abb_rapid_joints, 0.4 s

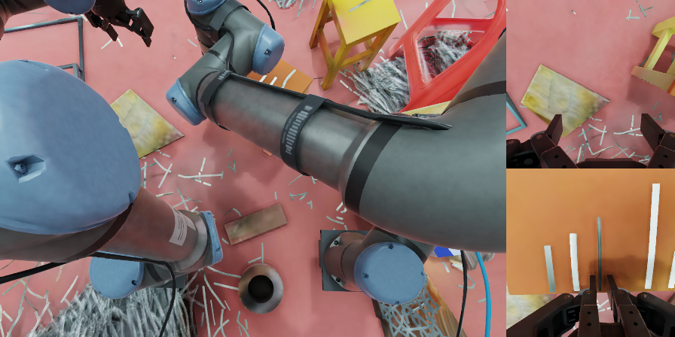R joints -40 -109 -103 -58 90 86, 471 83 284, 0 0 -100, -60 -80 0, 15. L joints -70 -100 -100 -69 90 29, 556 325 370, 0 0 -100, -19 -98 0, 87. Camera 80 -9 940, 23 2 -97, 2 -100 -2
T_ROB_R: MoveAbsJ [-40.0,-109.5,-102.6,-58.0,89.9,85.6], vmax, fine, tool0;
T_ROB_R: g_MoveTo 14.8;
T_ROB_L: MoveAbsJ [-70.5,-100.4,-100.1,-69.2,90.2,29.3], vmax, fine, tool0;
T_ROB_L: g_MoveTo 87.5;

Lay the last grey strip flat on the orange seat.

T_ROB_R: MoveAbsJ [-40.1,-108.3,-101.5,-60.2,89.9,85.6], vmax, fine, tool0;
T_ROB_R: g_MoveTo 14.3;
T_ROB_L: g_MoveTo 87.6;
